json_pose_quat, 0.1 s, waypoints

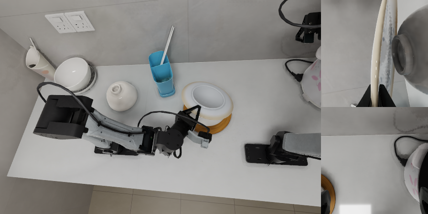R 277 -346 316, 49 2 -87, 2 -100 -1, 94. L 122 -28 154, 80 -57 -16, -11 13 -99, 7. Camera -114 -9 727, 39 18 -90, 8 -98 -16
{"right": {"position": [0.277, -0.346, 0.316], "rotation": [0.008, -0.968, -0.009, -0.251], "gripper": 0.094}, "left": {"position": [0.122, -0.028, 0.154], "rotation": [0.310, -0.333, 0.686, -0.568], "gripper": 0.007}}

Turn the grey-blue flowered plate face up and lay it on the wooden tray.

{"left": {"position": [0.122, -0.033, 0.209], "rotation": [0.289, -0.362, 0.638, -0.615], "gripper": 0.000}}
